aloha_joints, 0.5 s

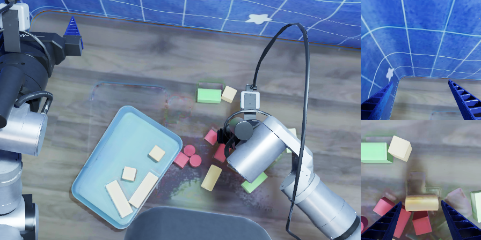R joints -31 -32 42 -106 -24 86 -42, 363 -134 32, 34 3 -94, 10 -100 0, 75. L joints -20 24 13 -138 14 90 75, 476 302 332, 88 8 -47, 8 -100 -1, 103. Camera 147 -2 1135, 20 3 -98, 13 -99 0
[-0.349, 0.410, 0.234, -2.409, 0.250, 1.579, 1.310, 1.00, -0.533, -0.556, 0.729, -1.859, -0.421, 1.494, -0.727, 0.72]

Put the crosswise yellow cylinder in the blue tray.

[-0.349, 0.410, 0.234, -2.409, 0.250, 1.579, 1.310, 1.00, -0.542, -0.545, 0.749, -1.794, -0.412, 1.442, -0.732, 0.44]
